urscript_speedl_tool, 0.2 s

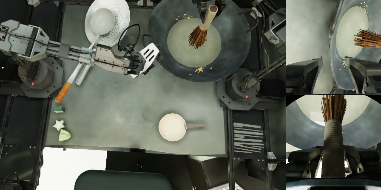R 253 733 460, 7 90 -43, 99 0 16, 33. L 62 828 329, 51 77 39, 61 -64 47, 42. Camera 1012, 1 98 22, 100 -1 0

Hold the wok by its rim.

speedl(in_tool([0.021, 0.002, 0.008, -0.04, -0.15, 0.04]), a=5) # right
rq_move(255) # right
speedl(in_tool([0.000, 0.000, 0.000, 0.00, 0.00, 0.00]), a=5) # left
rq_move(56) # left
